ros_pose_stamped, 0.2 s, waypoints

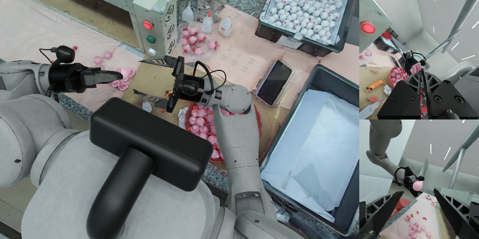R 242 166 248, -31 92 25, 91 22 34, 78. L 215 208 267, 47 -88 9, -57 -23 79, 4. Camera 46 -49 875, 22 11 -97, 45 -89 0
right_pose: {position: {x: 0.2417, y: 0.1656, z: 0.2481}, orientation: {x: -0.262, y: -0.553, z: -0.566, w: 0.552}}
right_gripper: {position: 0.0781}
left_pose: {position: {x: 0.2153, y: 0.2081, z: 0.2670}, orientation: {x: 0.674, y: -0.055, z: 0.398, w: 0.620}}
left_gripper: {position: 0.0036}

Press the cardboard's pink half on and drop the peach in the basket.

right_pose: {position: {x: 0.2294, y: 0.1893, z: 0.2546}, orientation: {x: -0.267, y: -0.540, z: -0.578, w: 0.550}}
right_gripper: {position: 0.0595}
left_pose: {position: {x: 0.2146, y: 0.2082, z: 0.2670}, orientation: {x: 0.674, y: -0.053, z: 0.397, w: 0.621}}
left_gripper: {position: 0.0000}
